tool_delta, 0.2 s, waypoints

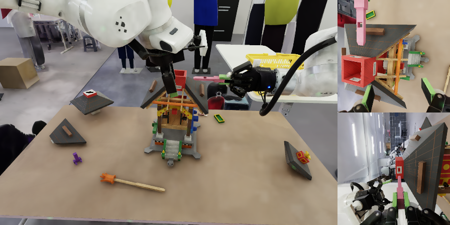R 192 271 593, -99 4 13, 4 100 6, 13. L 19 264 527, 25 91 33, 10 32 -94, 88. Camera 577, 1 57 82, 100 -2 0

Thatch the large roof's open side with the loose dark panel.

R516505512504499507487 L414487514498500486501
